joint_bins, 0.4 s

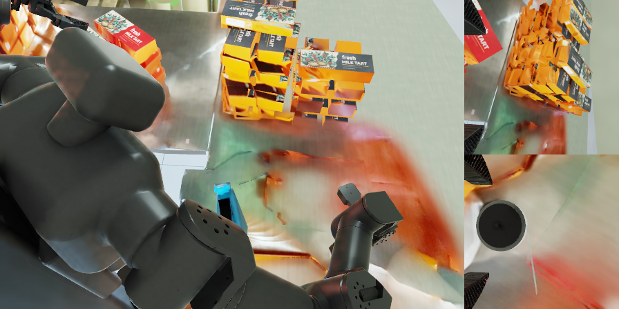R joints -39 -41 56 -69 15 40 61, 456 -370 65, 0 0 -100, 93 -37 0, 105. L joints 30 37 77 -122 13 49 -92, 269 541 489, 71 -41 -57, -51 -86 -2, 105. Camera -30 -362 1115, 37 39 -85, 73 -68 0

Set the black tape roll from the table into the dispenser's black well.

129 140 129 154 127 113 117 255 128 128 128 128 128 128 128 255
